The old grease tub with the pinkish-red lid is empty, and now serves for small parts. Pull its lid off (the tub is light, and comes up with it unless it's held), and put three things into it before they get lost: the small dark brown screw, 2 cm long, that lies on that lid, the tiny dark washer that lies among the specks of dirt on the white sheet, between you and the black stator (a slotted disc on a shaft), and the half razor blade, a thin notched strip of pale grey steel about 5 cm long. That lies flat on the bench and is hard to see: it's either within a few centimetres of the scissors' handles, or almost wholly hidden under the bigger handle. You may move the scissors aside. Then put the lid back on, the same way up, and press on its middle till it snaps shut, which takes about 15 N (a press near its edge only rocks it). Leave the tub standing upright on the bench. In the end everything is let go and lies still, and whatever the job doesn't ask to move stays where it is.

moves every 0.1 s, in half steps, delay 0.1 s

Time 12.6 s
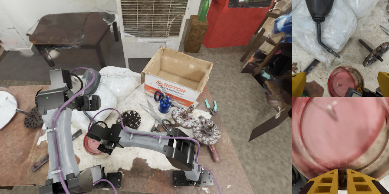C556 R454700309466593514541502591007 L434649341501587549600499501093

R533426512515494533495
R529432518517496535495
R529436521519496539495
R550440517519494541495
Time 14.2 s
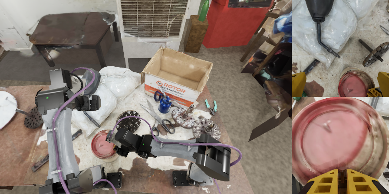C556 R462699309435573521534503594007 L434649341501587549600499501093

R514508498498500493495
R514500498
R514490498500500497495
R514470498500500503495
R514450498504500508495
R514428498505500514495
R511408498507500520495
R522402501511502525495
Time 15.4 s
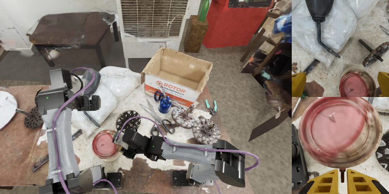C556 R473694305434572521534504594007 L434649341501587549600499501093

R562430520518512526495
R551460522517512520495
R536488521515510513495
R515516523511508508495
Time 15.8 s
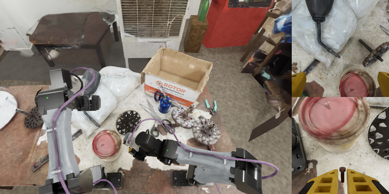C556 R483695304433571523536503593007 L434649341501587549600499501093

R495524531510508507495
R477502535513506512495
R466500537514506515495
R460500538516504519495
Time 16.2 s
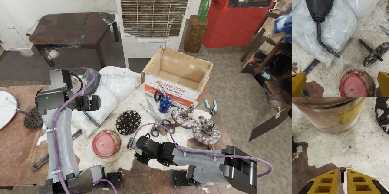C556 R488709303443580520538503593007 L434649341501587549600499501093

R460494538516504519495
R463500537515504516495
R459490539516504519495
R459488539516504519495
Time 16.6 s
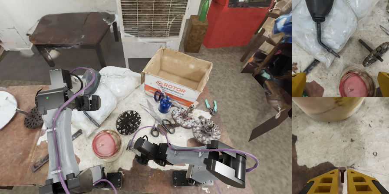C556 R488719303449584518538503593007 L434649341501587549600499501093

R466486537514504518495
R467478535514504518495
R467474535514504518495
R468472534514504518495
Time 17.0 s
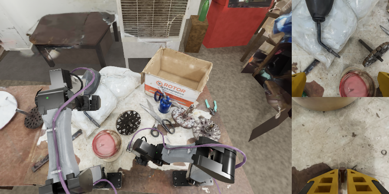C556 R489726303453587516538503592007 L434649341501587549600499501093

R468466534516504519495
R475472531514504515495
R479478529513504512495
R483484527513504509495
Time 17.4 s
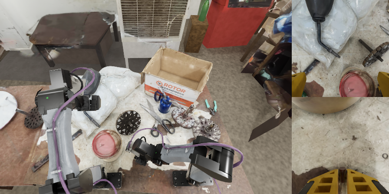C556 R488726304451586517538503592007 L434649341501587549600499501093

R486486527511504508495
R490488525511504505495
R496492522508504503495
R497492520509504501519
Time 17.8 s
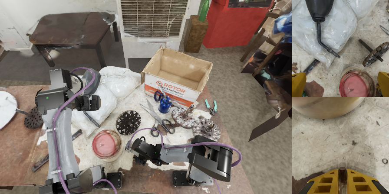C556 R486726304450584518538503592007 L434649341501587549600499501093

R500492520509504501519
R500492520507504500515
R505494521508504499500
R505494521508504499500
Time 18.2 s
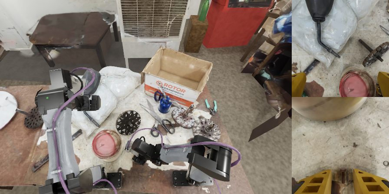C556 R486726304449584518537504593024 L434649341501587549600499501093

R505494521508504499500
R505494521508504499500
R505494521508506499500
R505494521507506500500
R505494521507506500500
R505494521507506500500
R505494521508506499500
R505494521507506500500
R505494521507506500500
R502486521509506501500
R499478522509506504500
R494456525513506512500
R487436528516506519500
R480414530518506526500
R472394534521506533500
R460384535525504540506
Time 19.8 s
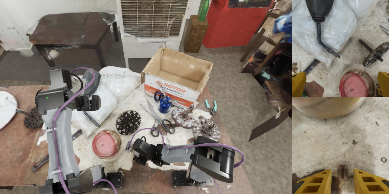C556 R486724304448583518537503593024 L434649341501587549600499501093

R454386533527504544506
R448408524528502550531
R441422516529500556529
R438424517529500556516
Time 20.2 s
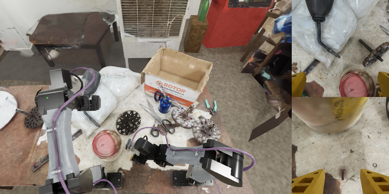C556 R485719304439576522536502593057 L434649341501587549600499501093

R431416519528500557527
R431414524526502556526
R432414522524502555514
R436416520524502555500
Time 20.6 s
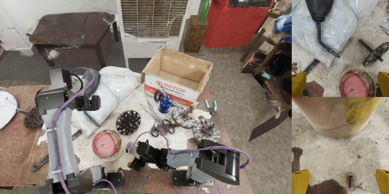C556 R482720302432570523533502594083 L434649341501587549600499501093

R440414521522504551500
R443414520522504551511
R440410521521504553511
R447412521519504549506
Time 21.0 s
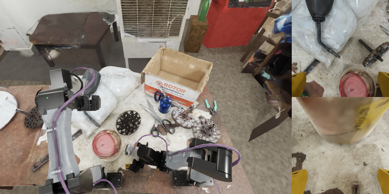C556 R479720301425562524531501595092 L434649341501587549600499501093

R454412523518506543500
R457408525516506539500
R461412523516506536500
R464418523514506535500
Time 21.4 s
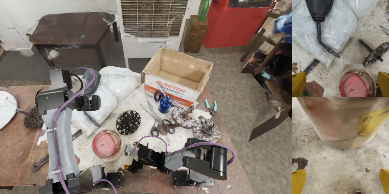C556 R477720301423559524531501595093 L434649341501587549600499501093

R464418523512506534500
R467424521512506531500
R473434517510504527500
R476444512508504523500
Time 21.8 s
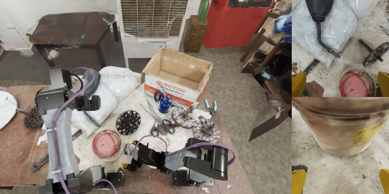C556 R475715303420553527532500595093 L434649341501587549600499501093

R483464510504502515500
R489480505501500508500
R493490502
R494494501
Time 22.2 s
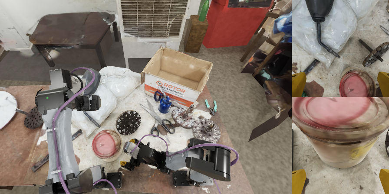C556 R473711304416546530534500594093 L434649341501587549600499501093

R494494501
R496496499
hold
hold
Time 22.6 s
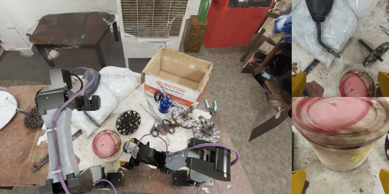C556 R473709304416545530534500594093 L434649341501587549600499501093

R501506498
R501506498
R501504498
R501504498
R501506498
R501504498
R501504498
R501504498
R494506501
R486506505501500498500
R470508510502500501500
R459516515502500501500
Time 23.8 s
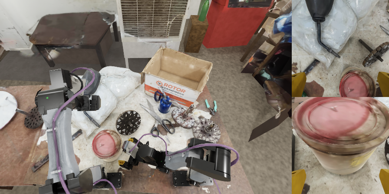C556 R470708305415543530533500594093 L434649341501587549600499501093

R458518517
R459506515
R462498515
R464500516
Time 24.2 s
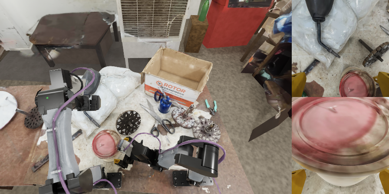C556 R465710307415544530533500594093 L434649341501587549600499501093

R465504514
R465506514
R465508514 L501506496498498499500
R465510514 L504512491497496500500
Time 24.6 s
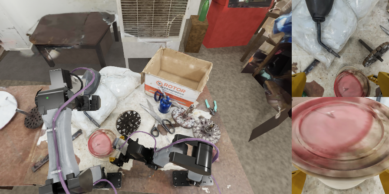C556 R459709309414542530533500594093 L434649341501587549600499501093

R468514514 L509530477494488498488
R471520513 L516544465491482499488
R477524511500500493500 L521550454491474499482
R486528509499500492500 L519552450493470500488
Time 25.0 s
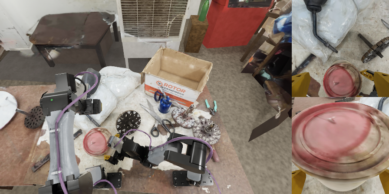C556 R452707311413539530533500594093 L436655337501590543600496505079

R496530505499500492500 L517556450493464500483
R503532502500500490500 L514560451492462501489
R510530500500500490500 L513560452492462501482
R516528499500500490500 L513562452492460501488
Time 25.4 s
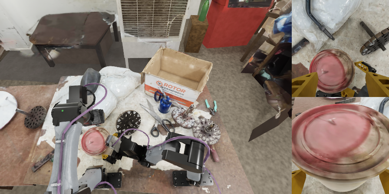C556 R450707311413539530533500594093 L441666328497594535598496517057

R522524496499500492500 L509558454492460501482
R530522492499500492500 L507550460493464502489
R536520492499500492500 L504540468496468502494
R533518492499500492500 L497522480498476503500
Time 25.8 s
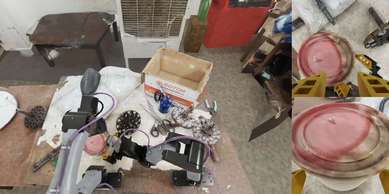C556 R451707311413540530533500594093 L444676320494596527595497531038

R529508494 L497518483500478503491
R526506494501500496500 L497518483499482504491
R530508492 L500522480498484503495
R529512494500500493500 L499518482498486503500
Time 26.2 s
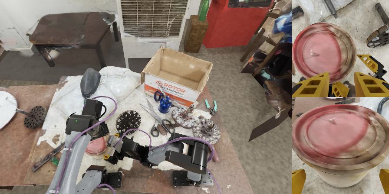C556 R453705310413539530533500594093 L446680317492597524592498540029

R526512494 L496514485499486504500
R525512493499500494500 L495512486499490504500
R526516494499500494500 L495512486499490504500
R528516493500500493500 L495512486499490504500
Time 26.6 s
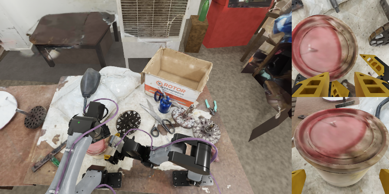C556 R454704310412538530533500594093 L446682316492597522590498544029

R525514493 L498512486498492506500
R522512494 L495508489501494506500
R521516495 L493504492501494506500
R521522495500500493500 L490502493501494506500
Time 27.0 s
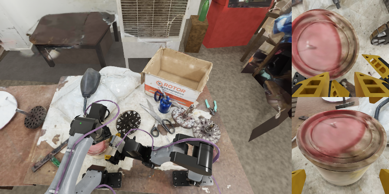C556 R454703310412537530533500594093 L447684315492597521589498546029

R521524495500500493500 L491500496501496506500
R518518496499500494500 L491500496501496506500
R508506499 L491500496501498506500
L492500494501498506500
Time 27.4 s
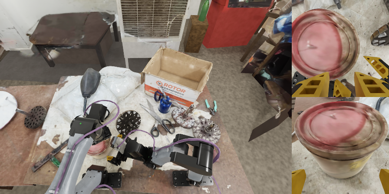C556 R457705309413540530533500594093 L447684315491597521588498547029

L494502495
L498502496
hold
hold
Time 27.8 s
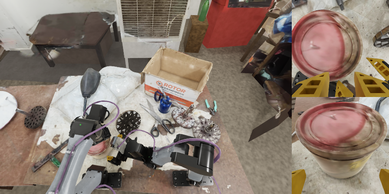C556 R457705309413539530533500594093 L446684314489597522588500547029

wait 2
R499502502 L505506506493500500500
R499502502 L511512513487500501500
R493500502 L520524530472498502500
R488500503 L529532546460496503500
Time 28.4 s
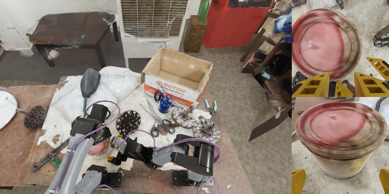C556 R457705309413539530533500594093 L447686315488598516588503547029

R482498504 L532534555458496504500
R476496505 L531530550463494503500
R474496506 L524516532476494500500
R471496506 L517514517484496501500
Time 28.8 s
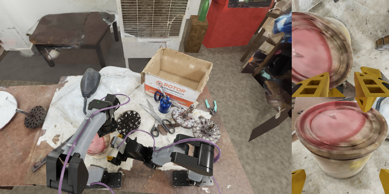C556 R457705309413540530533500594093 L451693323484599495587517546029

R472500504 L511518505488496503500
R475506504 L509516501490498503500
R478508504 L504518501492498504500
R480510503 L500518500494498505500
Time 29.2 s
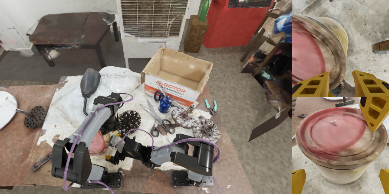C556 R455703310413538530533500594093 L452695325482598491586520546029

R482510501 L498522499494498505500
R482508501 L496526495491500506500
R483508503 L496522495491500506500
R482508504 L498520496491500506500
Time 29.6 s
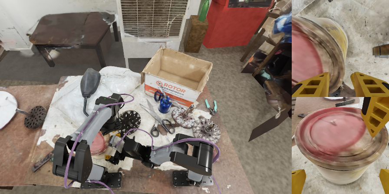C556 R454704310413539530533500594093 L453697325481598490586521546029

R486506502 L498520496492500507500
R493504500 L496518495492498504500
R497502498 L498514493492498504500
L496510495493498502500
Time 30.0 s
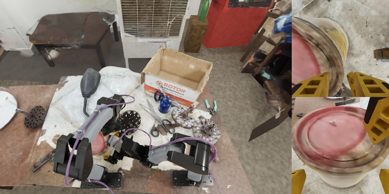C556 R452704310413540530533500594093 L453699325479597490586523546029

L496508495493500502500
L498508493493500502500
L496508492492500504500
L496506492493500502500
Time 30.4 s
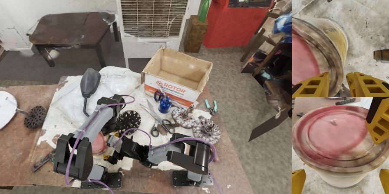C556 R452705310413540530533500595093 L453699325479597490585523546029

L498504493494500501500
L499500494
L499500494
L499500494
L499500494
L499500494
L499500494
L499500494
L498498496
hold
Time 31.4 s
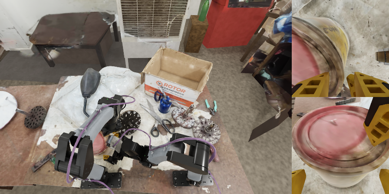C556 R452705310413540530533500595093 L452700325478597488585525546029

hold
hold
hold
R498498499504502498500 L501500498500500500482
R498498499507504498500 L501500498500500500482
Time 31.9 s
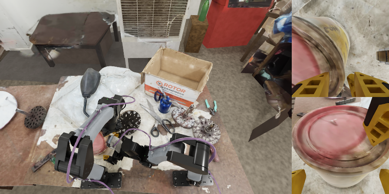C556 R452705310413540530533500595093 L452700324478597487585525546025

R498500499507504498500 L500500500500500500478
R502502501505502496500 L503500502501500498485
R500504503 L513502502501500496489
R500506503 L523502502501500496490
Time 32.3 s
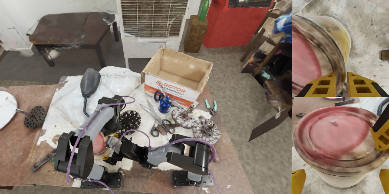C556 R452704310414539532534498594093 L452700324477596486585527545010

R500508503 L543502499499498492490
R500510500 L561502498498498486490
R500506500 L557502500499498487491
R497500500 L556502501499496484491
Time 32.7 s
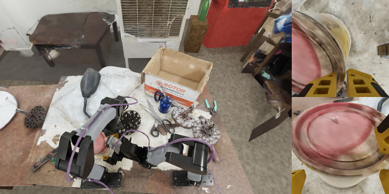C556 R452706310415541533535498594093 L454700323476596486585528544009

R496492499505498504500 L556502501499496482491
R491490499504496505500 L552498503499496482491
R490490497505496506500 L549494504499496482491
R487496498505494506500 L546486504500496480491
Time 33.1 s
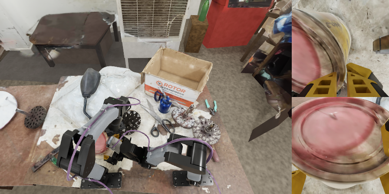C556 R453708311417543535537497593093 L456700322475596485585529544009

R483502500504494508500 L544478505501496481492
R482502497504494508500 L544476505503496480492
R481508496504492505500 L545472503503496480492
R483512493500490503500 L546470501501496478492
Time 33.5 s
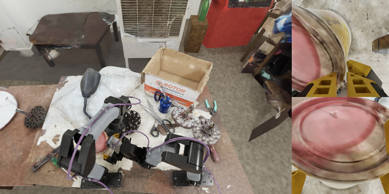C556 R452708312416540537539496592093 L456699323474595485585530543009

R481516491500490500500 L546466499499496477492
R485518489498490499500 L547466497499496477492
R487520488498488499500 L548472498499494477492
R491516489498490499500 L538480495499494482492
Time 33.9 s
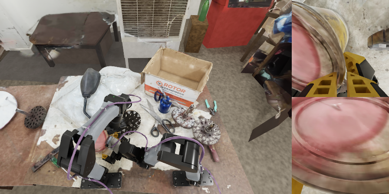C556 R450710312416539537539496592094 L457696324476596485586528543008

R493512490500492500500 L534486495499494484492
R494506491500492500500 L528488498501496486492
R494496491500492503500 L519486504504498491492
R494492491500492503500 L514486505505498494492
